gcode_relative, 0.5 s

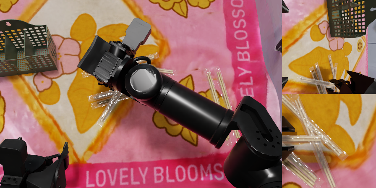R 531 33 32, 17 -10 -98, -53 -85 0, 24. L 354 229 93, 78 -13 -61, -13 -99 3, 105. Camera 206 -1 952, 29 -1 -96, -3 -100 0

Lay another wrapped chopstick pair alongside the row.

T1 G91 G1 X-0.1 Y-0.4 Z-7.4 A0.0 B0.0 C0.4 S0.0
